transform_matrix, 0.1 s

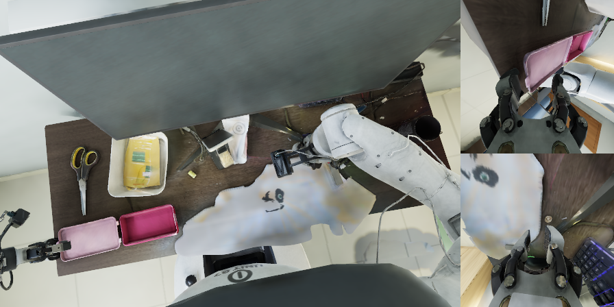R 331 -239 64, -1 14 -99, 100 9 0, 27. L 217 476 39, 3 -71 -70, 3 -70 71, 60. Camera 218 -3 902, 19 -4 -98, -20 -98 0
right matrix: -0.088 0.996 -0.010 0.331 0.986 0.088 0.139 -0.239 0.139 0.002 -0.990 0.064; gripper: 0.027
left matrix: 0.999 0.034 0.028 0.217 0.044 -0.700 -0.713 0.476 -0.005 0.713 -0.701 0.039; gripper: 0.060

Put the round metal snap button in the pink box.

right matrix: -0.087 0.996 -0.011 0.331 0.986 0.088 0.139 -0.239 0.139 0.002 -0.990 0.064
left matrix: 0.999 0.031 0.031 0.219 0.044 -0.699 -0.714 0.477 0.000 0.715 -0.699 0.035
